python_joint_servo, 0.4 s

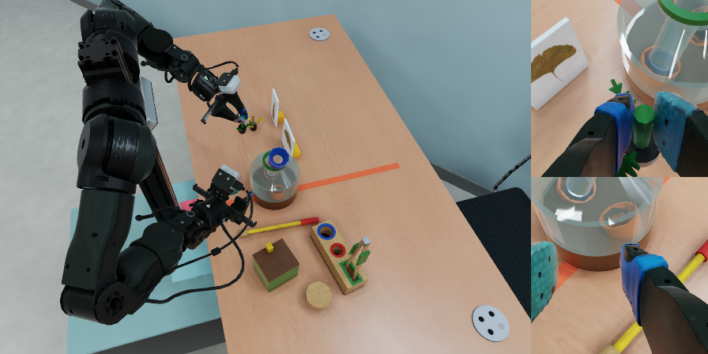R joints -33 58 -24 121 29 -5 2, 198 -98 189, 69 56 -46, 63 -77 0, 27. L joints 10 -69 30 124 -42 5 19, 250 116 205, 63 -49 -60, -67 -73 -10, 8. Camera 122 -561 922, 15 55 -82, 96 -27 0
right.servo_j([-0.575, 1.008, -0.425, 2.116, 0.509, -0.088, 0.026])
right.gripper.move(0.027)
left.servo_j([0.170, -1.200, 0.529, 2.161, -0.741, 0.084, 0.336])
left.gripper.move(0.008)

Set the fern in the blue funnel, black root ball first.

right.servo_j([-0.559, 1.008, -0.350, 2.140, 0.581, -0.131, -0.168])
right.gripper.move(0.026)
left.servo_j([-0.085, -1.063, 0.550, 2.270, -0.755, 0.070, 0.696])
left.gripper.move(0.006)
